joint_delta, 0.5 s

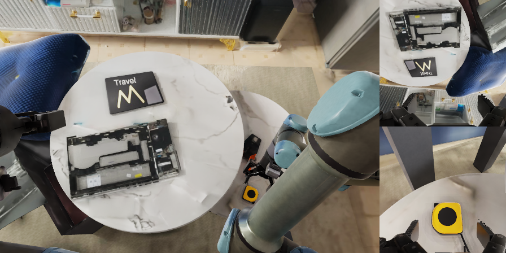R joints 50 -60 139 -134 -94 -4, 244 -278 58, -47 32 -82, 57 82 0, 83. L joints 72 -127 111 -103 -81 -14, 373 288 610, 50 0 -87, 1 100 1, 88. Camera 146 67 1070, 35 -13 -93, -17 -98 7

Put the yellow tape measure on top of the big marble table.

R498575530397498498499
